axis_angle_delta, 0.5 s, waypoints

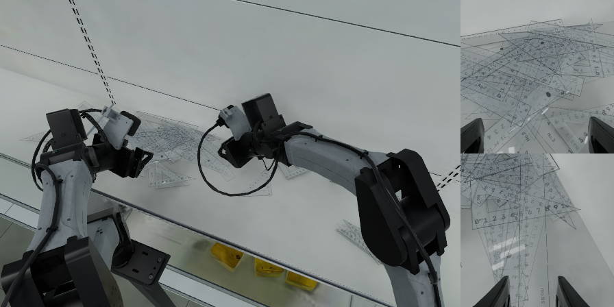R 322 183 63, 17 67 -72, 92 -36 -12, 35. L 213 373 105, 75 -11 -65, -14 -99 1, 75. Camera -122 -1 725, 54 21 -82, 37 -93 0

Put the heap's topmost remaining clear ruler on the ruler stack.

right position: -0.2 0.6 -0.2; rotation: -0.07 -0.64 -0.76 1.1; gripper: 3.4
left position: 0.0 0.0 0.0; rotation: 0.04 -0.72 -0.70 0.1; gripper: 7.6
